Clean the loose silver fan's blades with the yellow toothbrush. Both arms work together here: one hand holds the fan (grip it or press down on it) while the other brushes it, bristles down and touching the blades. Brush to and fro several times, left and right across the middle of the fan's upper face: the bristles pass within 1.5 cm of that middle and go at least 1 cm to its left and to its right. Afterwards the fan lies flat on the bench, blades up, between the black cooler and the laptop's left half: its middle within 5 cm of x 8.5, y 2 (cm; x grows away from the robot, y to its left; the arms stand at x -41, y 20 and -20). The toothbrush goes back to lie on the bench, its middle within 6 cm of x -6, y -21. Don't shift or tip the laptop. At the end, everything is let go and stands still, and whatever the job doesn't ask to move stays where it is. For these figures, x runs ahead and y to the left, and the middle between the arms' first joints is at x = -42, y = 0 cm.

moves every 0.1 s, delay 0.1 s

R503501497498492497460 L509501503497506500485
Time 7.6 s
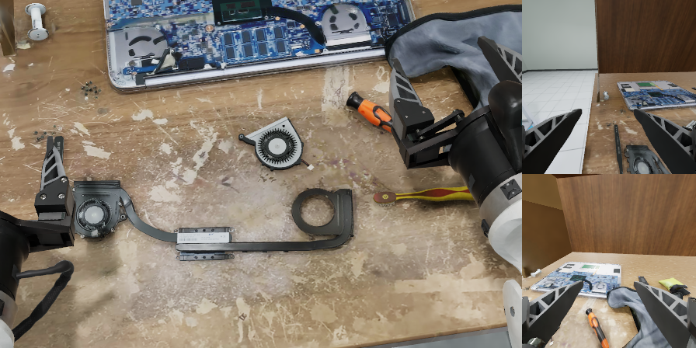C566 R535661353472523593596501529083e569658217 L437668334499528596600499501082e447658194

R505502493497485495460 L518502506495512500486
R513503492497483493464 L524501509494515501491
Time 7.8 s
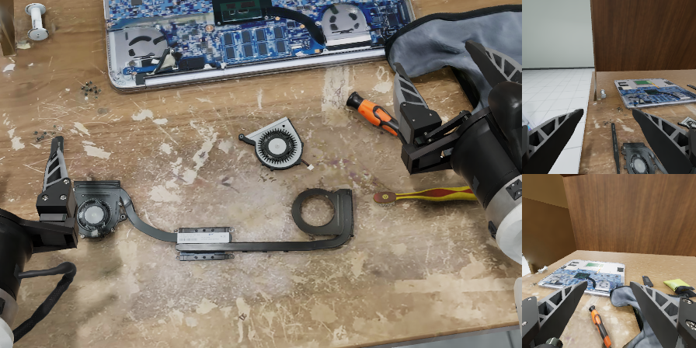C566 R534661351464525590593500537061e573657218 L439669335505531595600499495074e445658196

R513506490496482493483 L528504510493515502500
R515508491496482492494 L530503510494515502500
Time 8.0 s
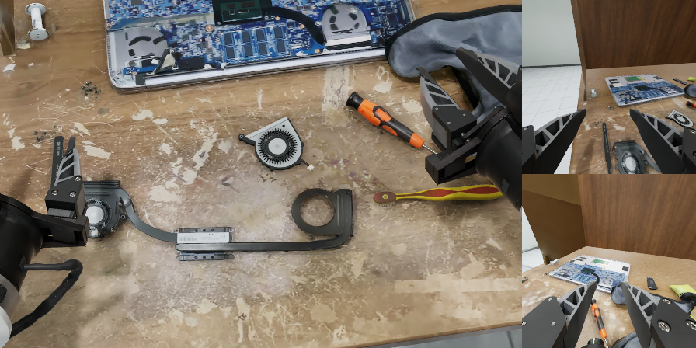C566 R536662349454529584587497549038e581655220 L445670336515536592599499485069e440658199

R515508491496483492500 L530504509494515502500
R514508491496483493500 L529506509494514502500
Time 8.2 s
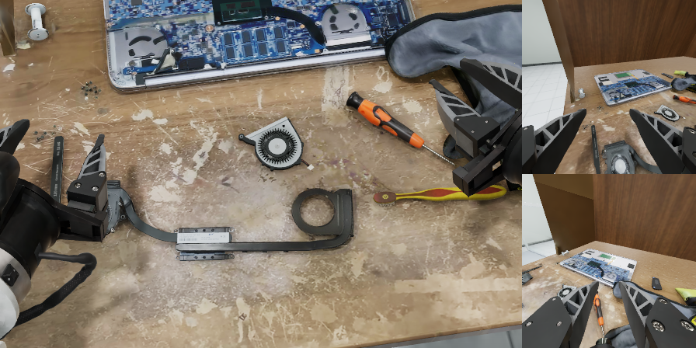C566 R539664347443535574577494563035e591650223 L453671338526541587596499471069e435658205

R513508491496482493500 L529507509494514502500
R513509492496482493500 L529508508494515503500
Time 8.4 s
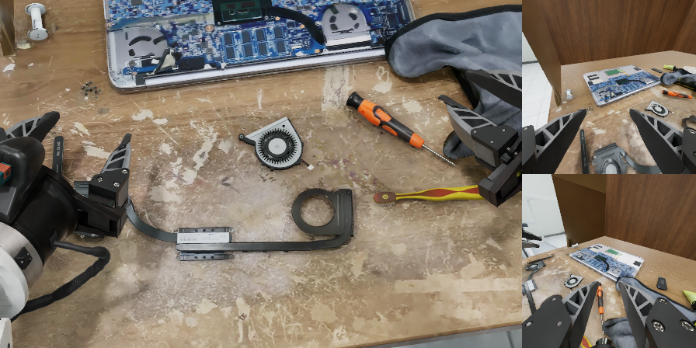C566 R540665345437539567570493571035e596647225 L457672340533544584593499464069e432658209

R513509493496483493500 L528508507495515504500
R512511493496483493500 L528509506495514504500
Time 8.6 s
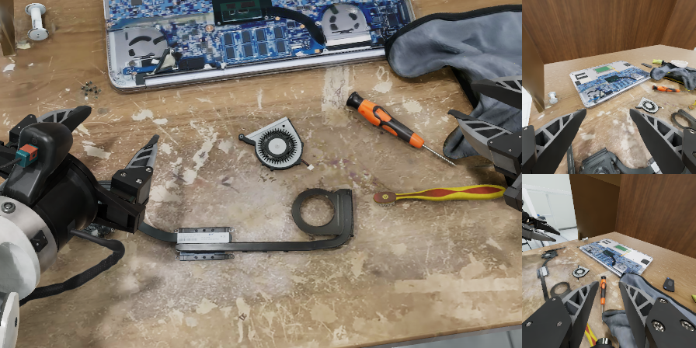C566 R542667343430544557560492580035e602643229 L464673341541548578589499454069e429657214

R510511493496482493500 L529510506494514504500
R510512493496482494500 L528511506494515504500
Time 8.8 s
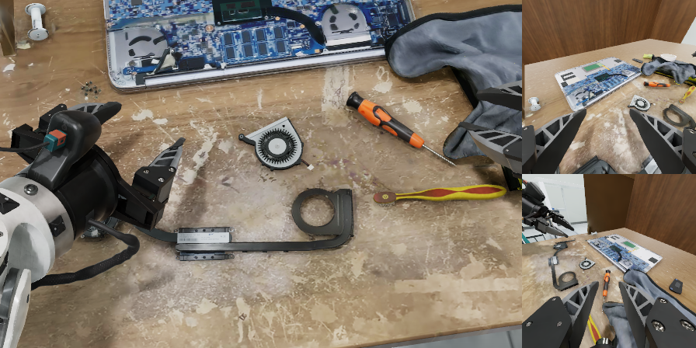C566 R545669340425550543545492589035e607638235 L472676342549553569582499443069e425656222

R509512494496482494500 L527512506495515505500
R509514494496482493500 L526514504495514505500
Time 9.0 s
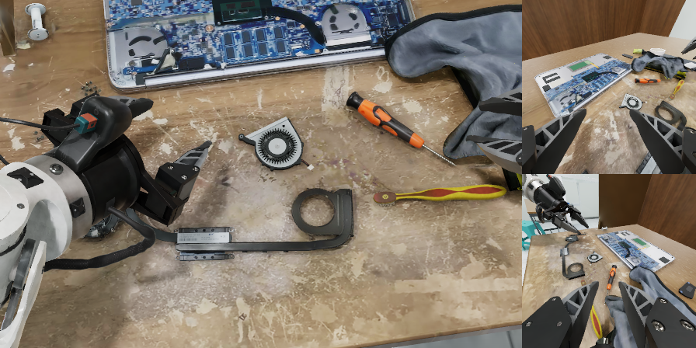C566 R546671339422553534536493593035e609635240 L476677343553556563577499436069e424655227

R508513495497483493500 L526513503496514505500
R505507498498490496500 L514509503497508504500
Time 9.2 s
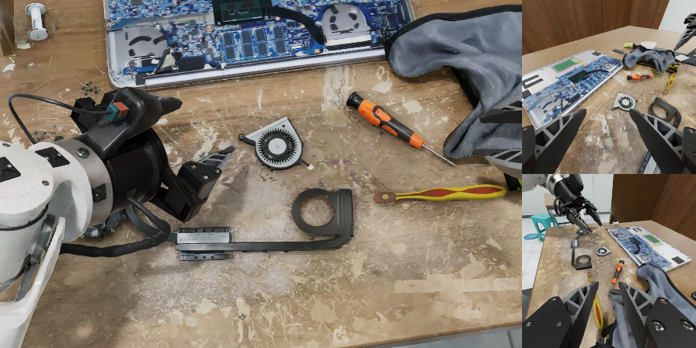C566 R547674337421558522523494597035e610633245 L483680343558560555570499428069e423653233

R504506498498492497500 L511508503498507503500
R504508496498490496500 L514509501498508503500
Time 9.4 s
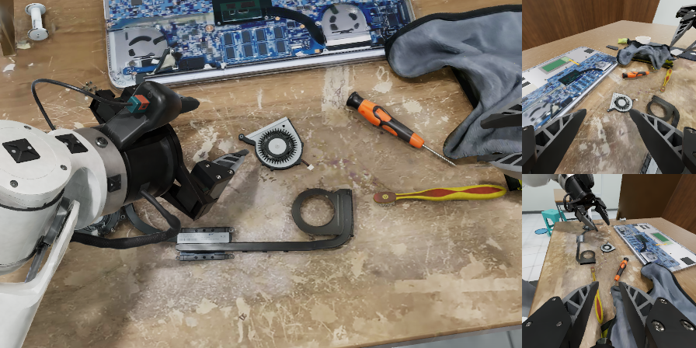C566 R548675336421560516516495599035e611632249 L485681344559562551565500424069e422652237

R505508498498490496500 L514508502498508503500
R503505499498493497500e503489515 L511505502498506502500
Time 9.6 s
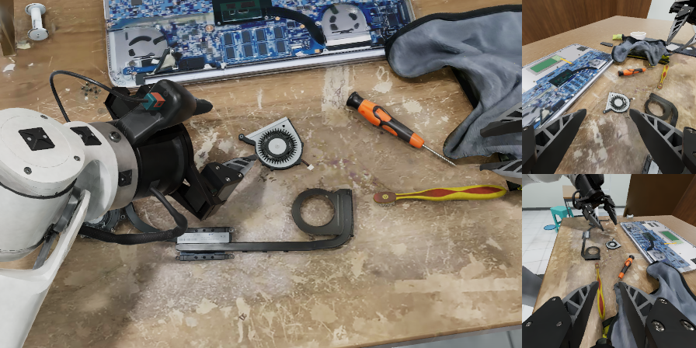C566 R549677335422562509508496600035e610631252 L488683344561565546561500421069e422651240

R502504500499494498500e504487514 L508505502499505502500
R503504499499493497500 L508505501499505502500
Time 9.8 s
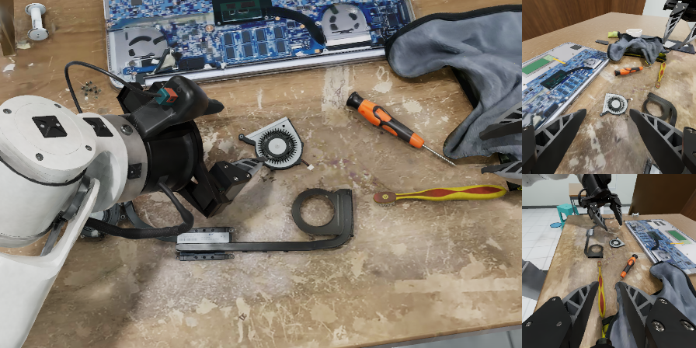C566 R549678335423563505503497600035e611629255 L490684344562566543557499418069e422650243

R502503499498494498500 L507504500499505502500
R502502500499495498500 L506503501499504502500
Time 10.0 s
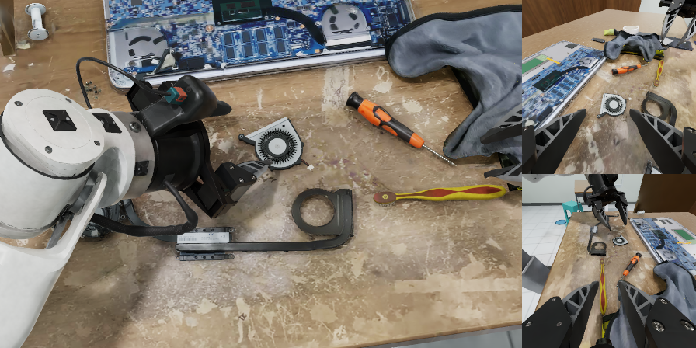C566 R550679335424565500498498600035e611628257 L492686344562567540554499416069e423649245

R501503499499495498500e501491511 L506504501499504502500
R500503499499495498500e502489512 L507504501499505502500
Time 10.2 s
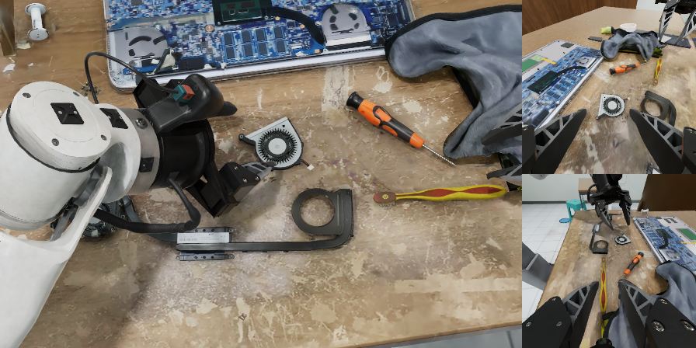C566 R550679334425566496494499600035e610627260 L493686344563569537551499414069e423648247

R503503499499496498500 L505502501500503501500
L502500501
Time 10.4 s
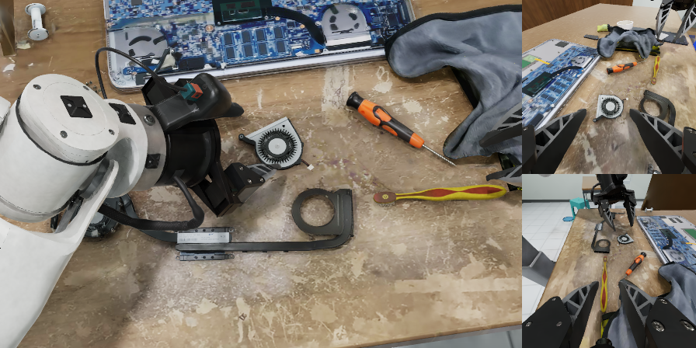C566 R550680334426567493490500600035e610625261 L494687344563569535549500413069e423648249

Le497497502
Le497497502
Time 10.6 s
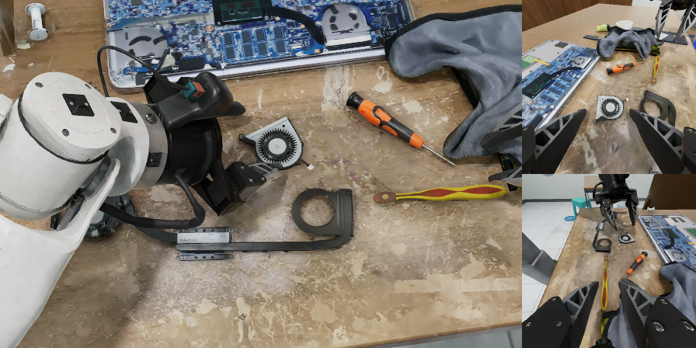C566 R551680334426567493490500600035e610625262 L495687344563569535549500413069e423648249

hold
hold
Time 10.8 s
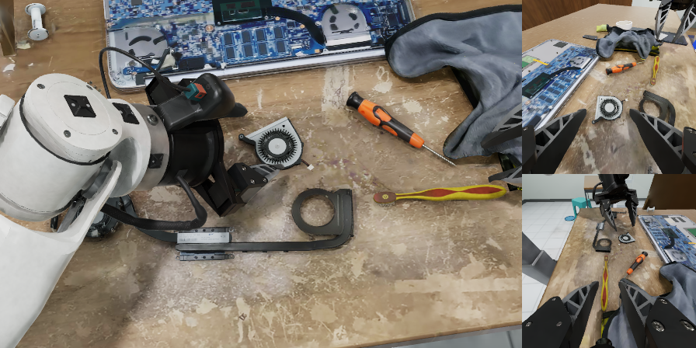C566 R551680334426567493490500600035e610625262 L495687344563569535549499413069e422647249

hold
R492505496504504499491 L507505503501501499500
R485509492508509499491 L514509505501501498500
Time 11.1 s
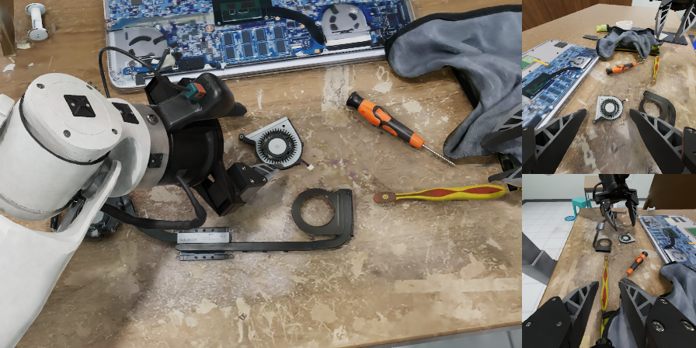C566 R550680334426567495492498600033e611625261 L495687344563569535549500413069e423647249

R487516487508510498495 L514515504501501497500
R492520490507509498500 L509517503501501498500
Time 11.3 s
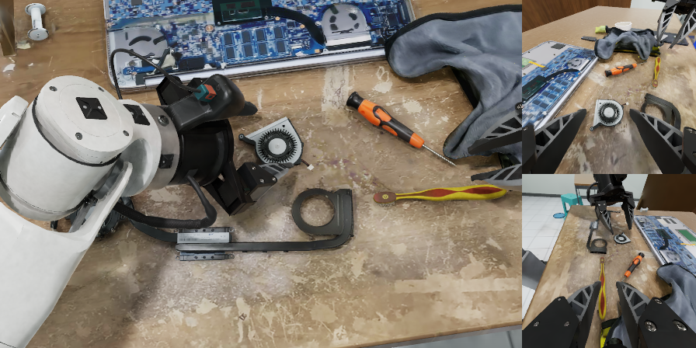C566 R547682334426568505499492600027e613624256 L498689345565567536548500412069e424648250

R496515493504505498500 L504515500
R499513495504504499500 L504509499500501499500
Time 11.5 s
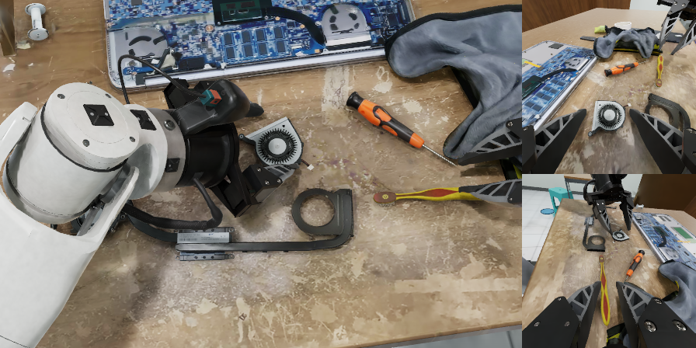C566 R545687331428568513505487599027e615623251 L499693346566566536547500412069e426649250

R500511500505506499500 L502506500
R500513497504505499500 L501507499
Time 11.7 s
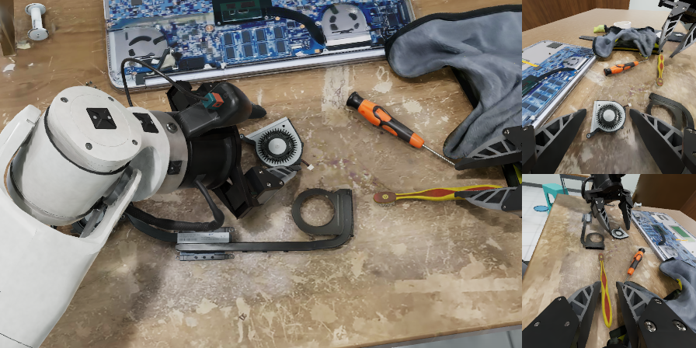C566 R545688332429568517508484598027e616623250 L499693346566566536547501412069e426649250

R500510498503504499500 L502506498
R501507499502503499500 L502505498
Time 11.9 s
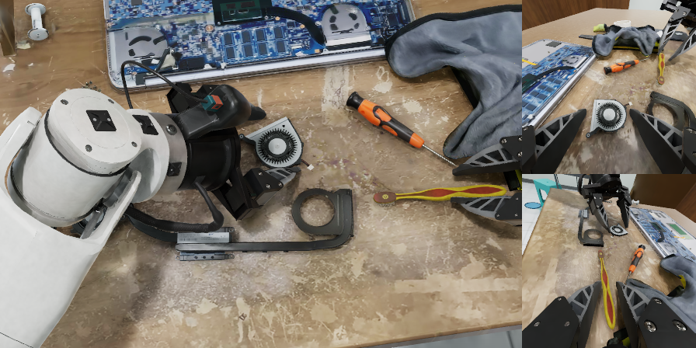C566 R545691332430568522512481597027e616623248 L499694346566566536547501412069e426649250

R500506500 L502503499
R500507500 L501502499
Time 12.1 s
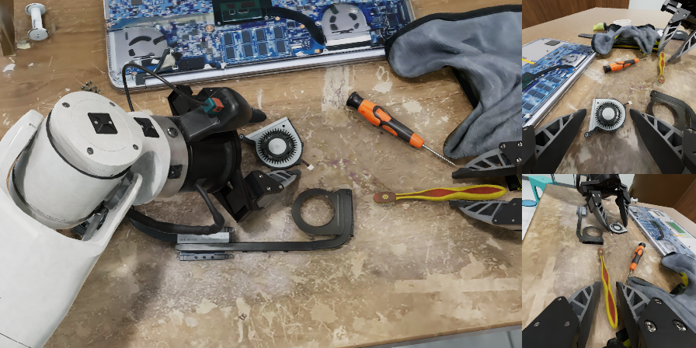C566 R545692332430568524513480597027e616623247 L500695346566566536547501412069e427649250

R500508500 L501501499
R501505501
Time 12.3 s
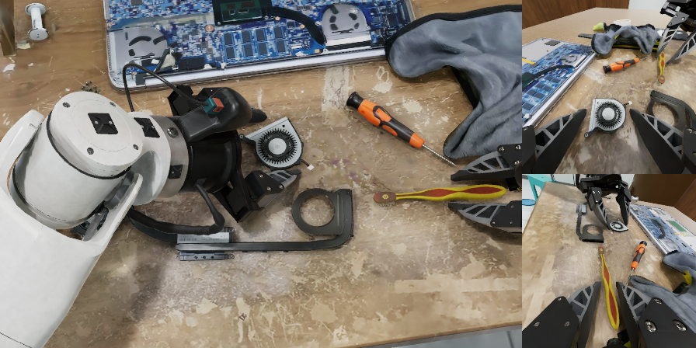C566 R545694332431568524513480597027e616624247 L500695346566566536547501412069e427649250

R501502501
L501502499
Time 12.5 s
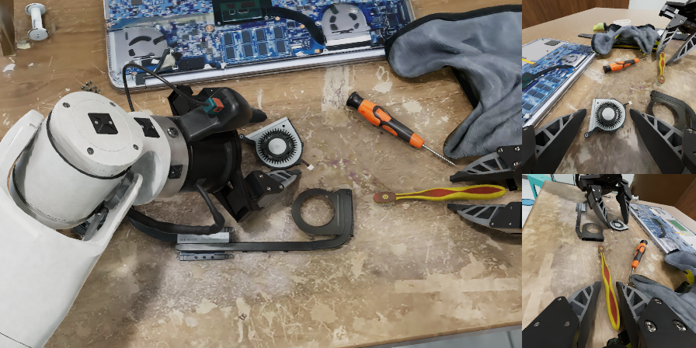C566 R545694332430568524513479597027e616624247 L500695346566566536547501412069e427649250

L501502499
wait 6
R500501497500500500473 L500501500499500500468
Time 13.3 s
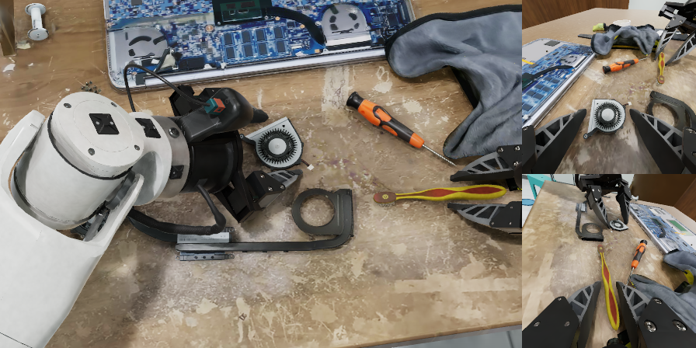C566 R545694332430568524513479597027e616624247 L500695346567566536547501412069e427649250

R500502494500500500473 L500501500500500500468
R500501493500500500486 L498501501500499500479
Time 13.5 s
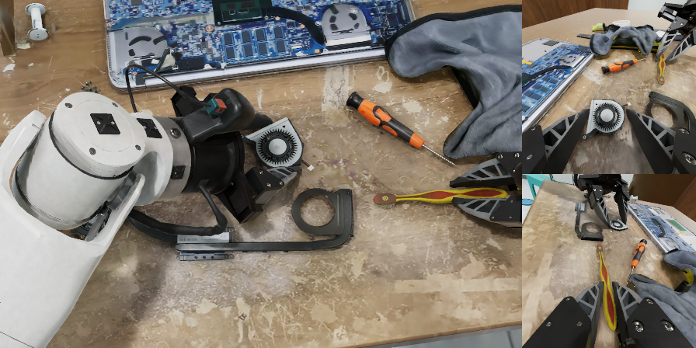C566 R545694332430568525514479597014e616624247 L501695346567565535546500411055e427649250

R501500495500499500488 L498501501500499500484
R501500497499499500488 L498500500500500500484
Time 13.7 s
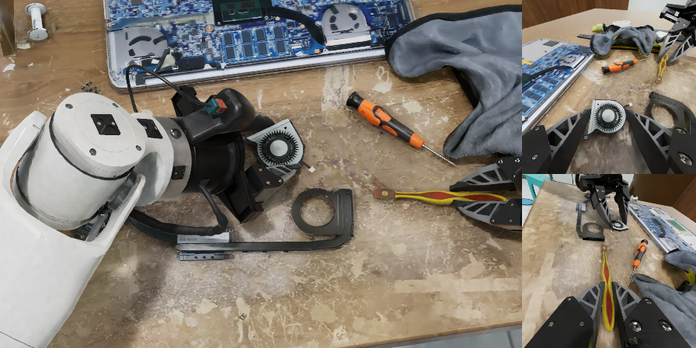C566 R545694331430567525514479597013e616623246 L501695346567565535547500412053e427649250

R501500498499500499488 L498500500500500501484
L498501500
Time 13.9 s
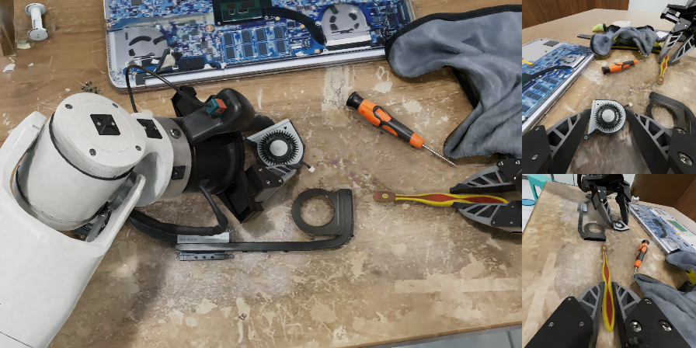C566 R545694330430567524514479597012e616623246 L501695346567565535547500412053e427649250

L498501500
L498500500
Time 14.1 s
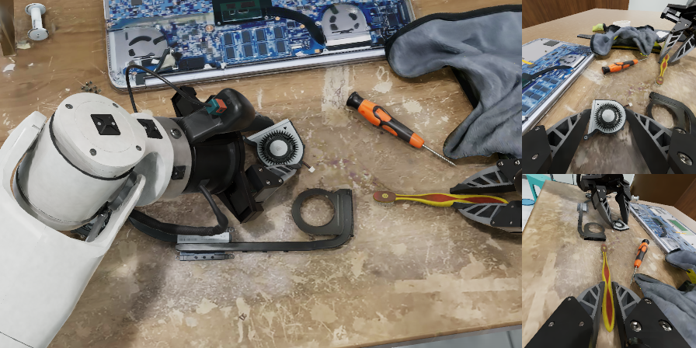C566 R545694330431568524514479597012e616623246 L501695346567565535547500412053e427649250

L498500500
L498501500
L498501500
L498500500
L498500500
L498501500
L498501501
L498500501
L498500500
R497491501 L496494501
R495482503 L495488501
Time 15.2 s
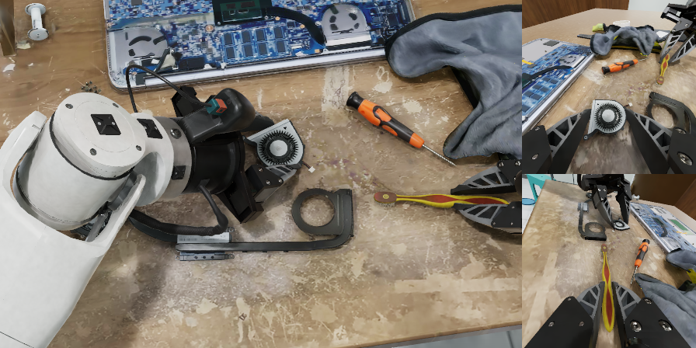C566 R545694330431568524514480597012e617623246 L500695346567566535547500412053e427649250

R483477509501498500490 L490483502501502500490
R474477514501498499490 L487480504501503499490
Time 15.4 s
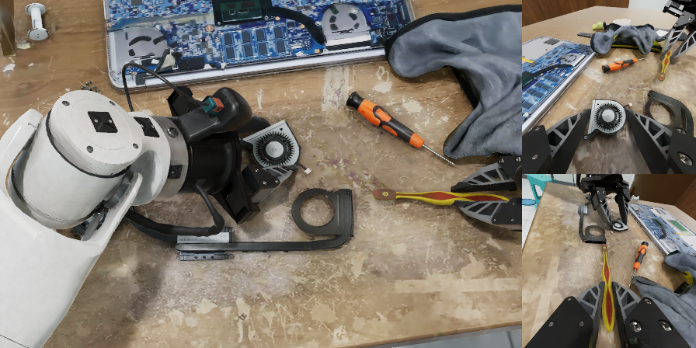C566 R544691330432569523513480597012e617622247 L499694345567566534546499411053e426649250

R472479514 L486484506501502500490
R470485515501498500490 L485488506501503500490
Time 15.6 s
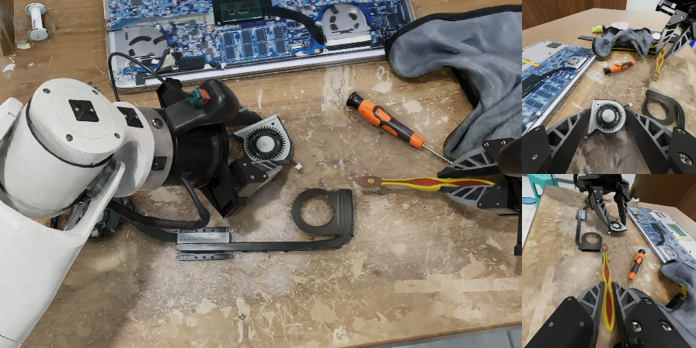C566 R539688333433570523512480597012e615624249 L497691345567566533545499410053e424647251

R467491517501498499490 L481490505501504500490
R469491516501498500490 L481493505
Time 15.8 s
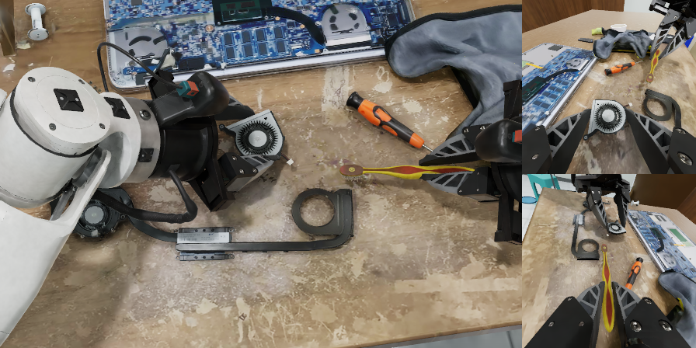C566 R534686335433571522511480597012e613627253 L494689346568566531542499409053e422646251

R469494516501498500490 L483497505501502500490
R467497518501498499490 L482500504501504499490
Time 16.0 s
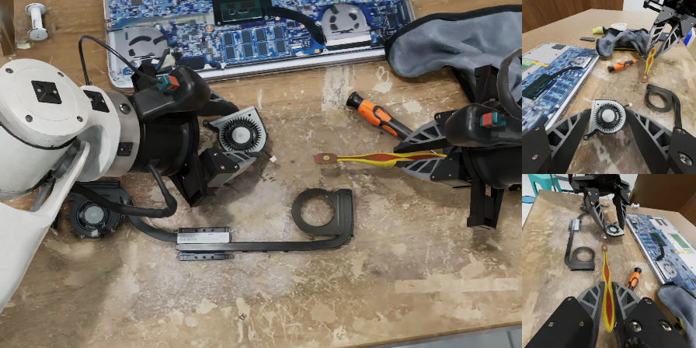C566 R529685338434572521509480598012e609630257 L491689346569566530541500409053e421645252

R468497515 L481501505
R471498515501498499490 L485505504500502500490
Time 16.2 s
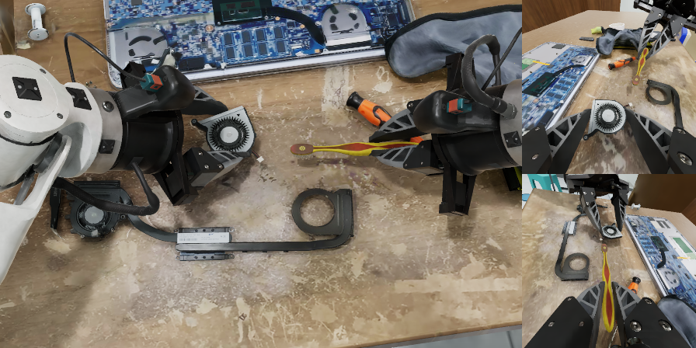C566 R523685341434573520508480598012e605633261 L487690347570566528538500408053e420644252

R473501514 L490508503501503500490
R474501513500499500490 L491508503
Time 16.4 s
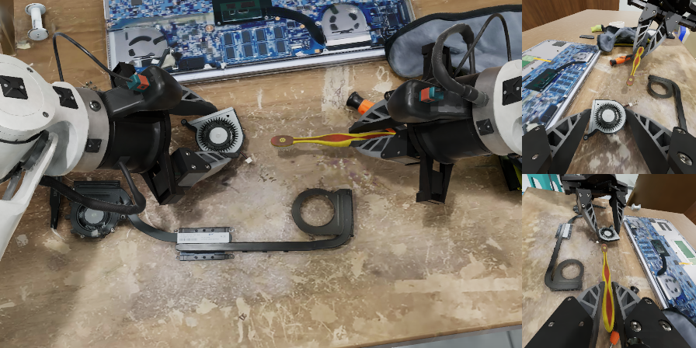C566 R518686344435574520507479598012e601635265 L485691347570566527536500407053e419643253

R480501510 L493506503500502500490
R483501508500499500490 L497503503
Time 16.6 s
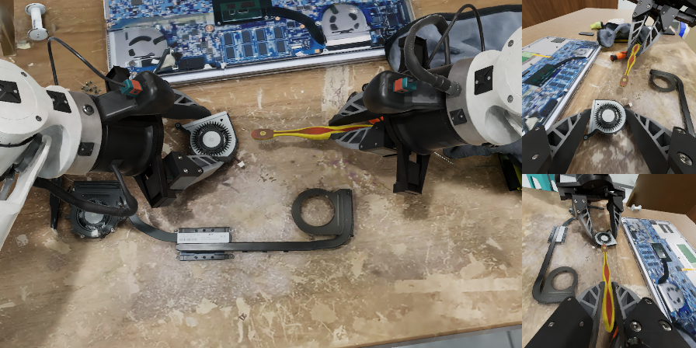C566 R513687346436574519506480598012e597637268 L483694347571566526535500406053e419643253

R486501507500498499490 L499500503
R488500506 L501499501
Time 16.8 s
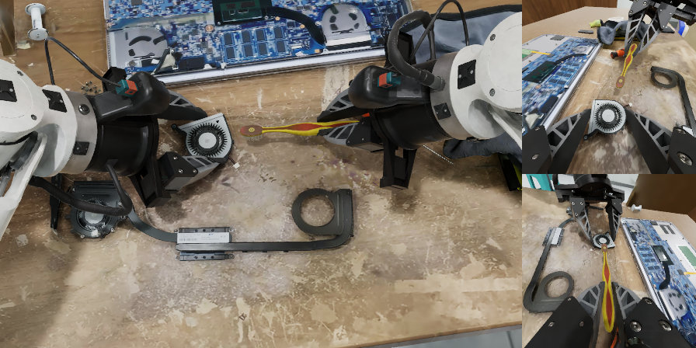C566 R511687347436575519505480598012e595638270 L482695348571566526535499406053e419642254

R490499505 L500499502
R491500504
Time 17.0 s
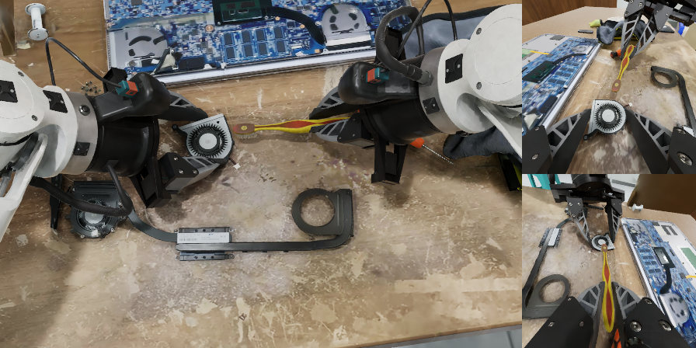C566 R509688348437575518504480598012e593638272 L482695348571566525534499406053e419642254

R491500504 L500500501501501500490
R490500505501499500490
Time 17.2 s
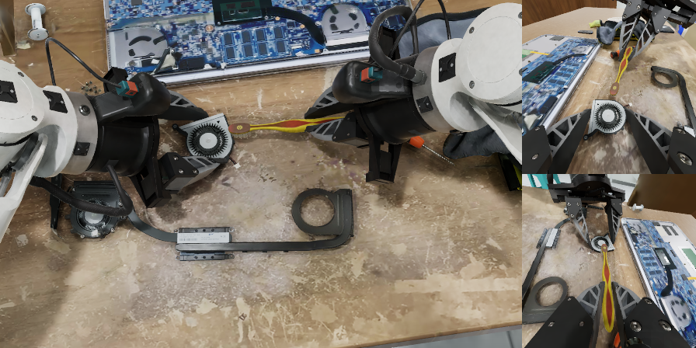C566 R508688349437575518504480598012e592638272 L482695348571565526534500406053e420642254

R491500505 L500501501
R494498503
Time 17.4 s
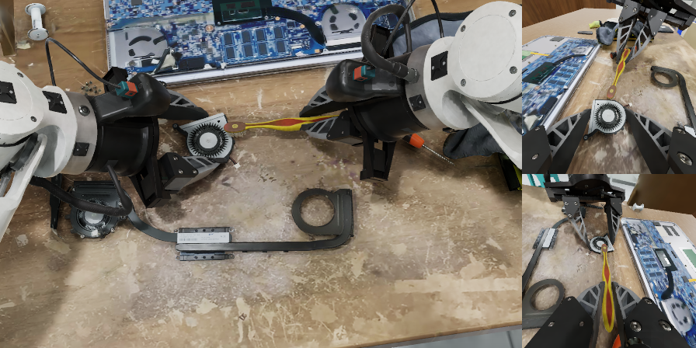C566 R507689350437576518504480598012e591638273 L482695348571565526534500406053e420642254

R497497501
R497497501
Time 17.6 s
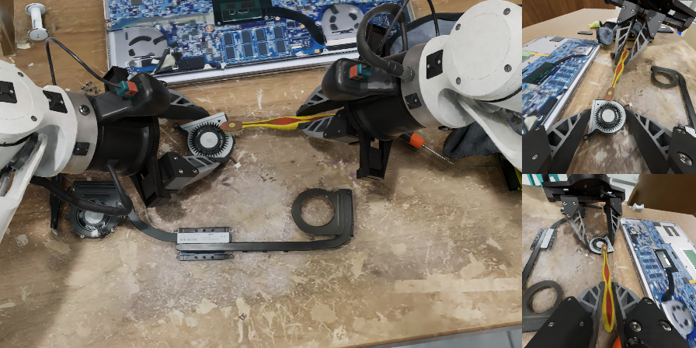C566 R506689350437576518504480598012e591639274 L482695348572565526534500406053e420642254

R497497501
R497497501
R497497501
R497497501
R497498501
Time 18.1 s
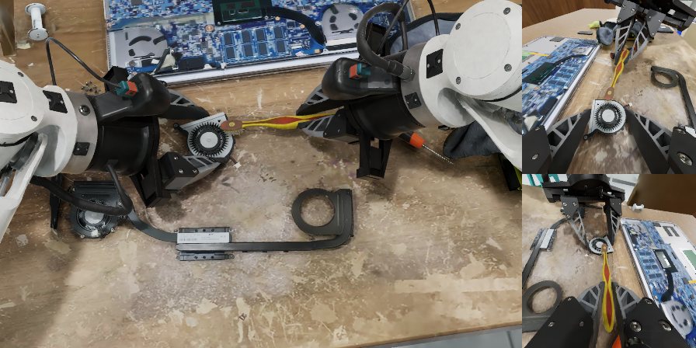C566 R506689350437576518504480598012e591638274 L482695348572565526534500406053e420642254

R498499500
hold
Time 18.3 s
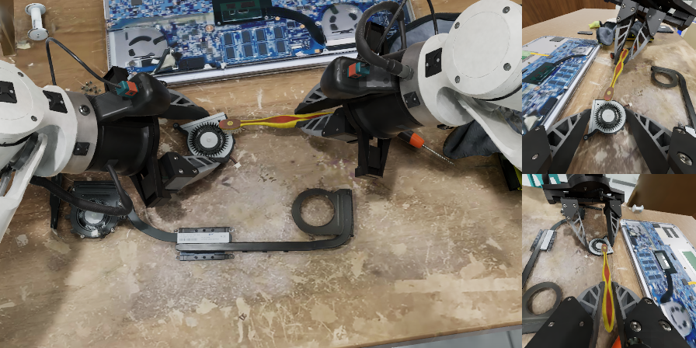C566 R506688350437575518504479598012e590638274 L482695348572565526534500406053e420642254

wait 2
R501504497
R502508495
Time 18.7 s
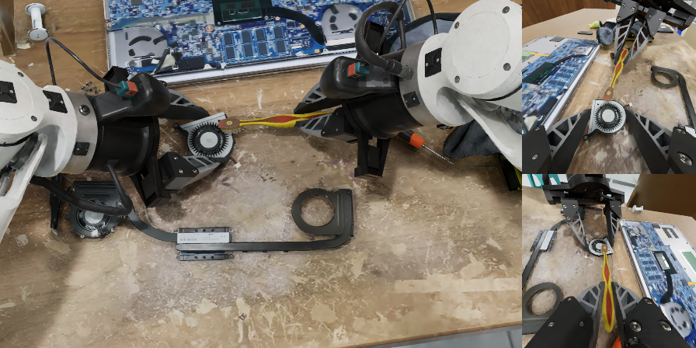C566 R506689350437575518504479598012e590639274 L482695348572565526534500406053e420642254

R501509495
R500507498
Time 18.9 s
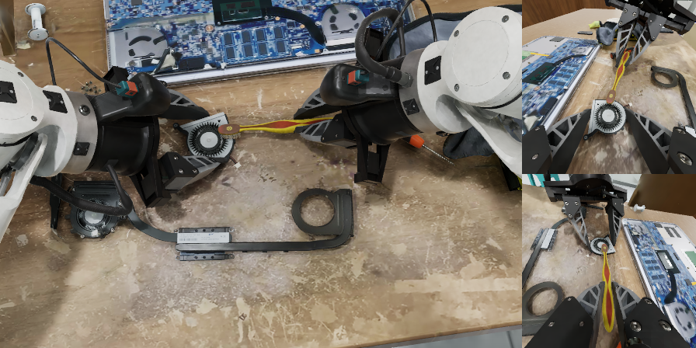C566 R506690349436575518504479598012e591639273 L482695348572565526534500406053e420642254

R494504498
R488503497500500499490
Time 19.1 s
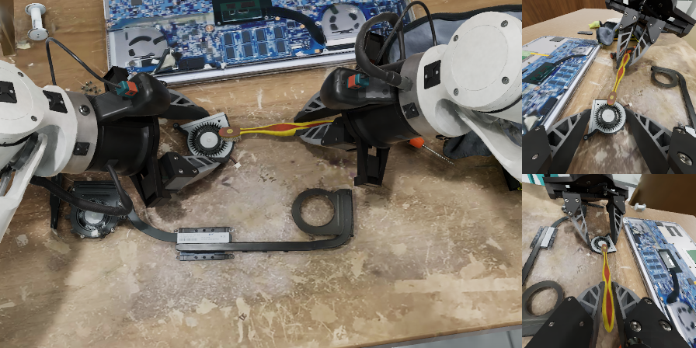C566 R505691349436575518504479598012e590639273 L482695348572565526534500406053e420642254

R480501495500500498490
R474500495
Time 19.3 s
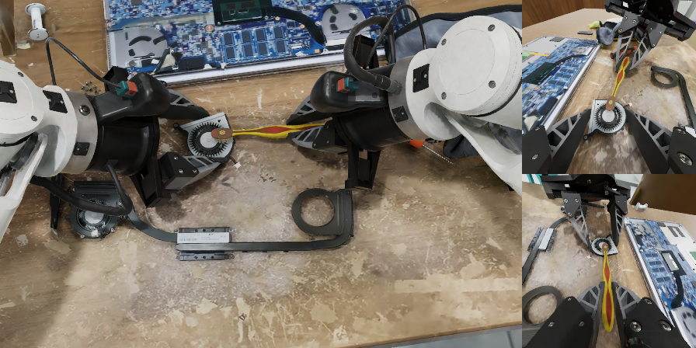C566 R503692348437576518504479598012e589640273 L482695348572565526534500406053e420642254

R477499495500500499490
R484499497
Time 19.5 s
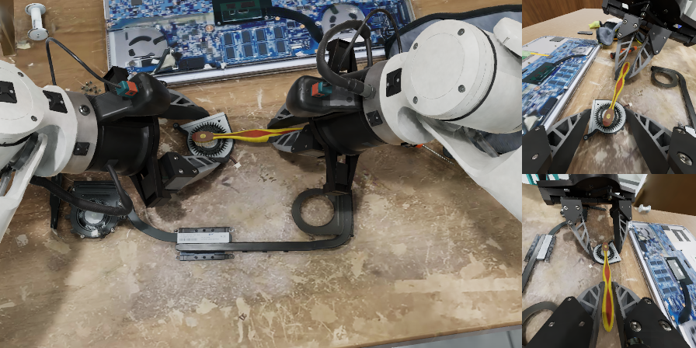C566 R498692347438576518504479598012e586641274 L482695348572565526534500406053e420642254

R504499501500500499490
R519500503
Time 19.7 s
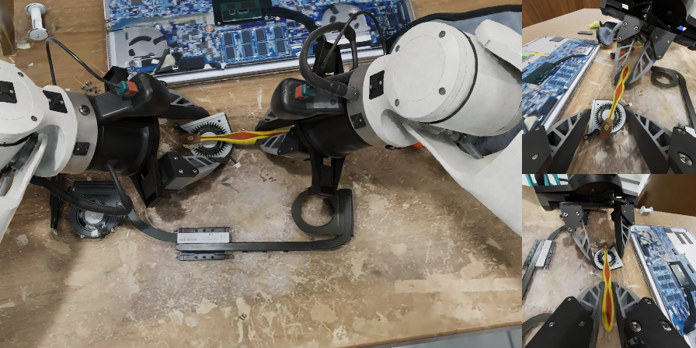C566 R496692347438577518503480598012e585641275 L482695348572565526534500406053e420642254

R529500506500501498490
R529501505
